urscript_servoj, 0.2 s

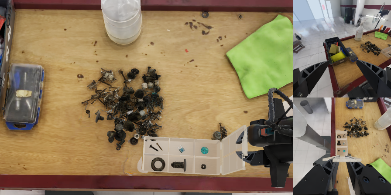R joints 79 -73 -110 -130 82 -23 39, 267 -210 187, 2 45 -89, 100 -4 0, 17. L joints 130 -62 -167 -128 -15 49 -82, 259 414 233, 75 -30 -59, -39 -92 -2, 90. Camera 162 -24 918, 26 0 -96, 2 -100 0
servoj([1.3811, -1.2692, -1.9207, -2.2720, 1.4389, -0.4002, 0.6785]) # right
rq_move(208) # right
servoj([2.2689, -1.0886, -2.9180, -2.2427, -0.2681, 0.8536, -1.4394]) # left
rq_move(0) # left

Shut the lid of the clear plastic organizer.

servoj([1.3684, -1.2943, -1.8681, -2.2983, 1.4635, -0.3681, 0.6475]) # right
rq_move(207) # right
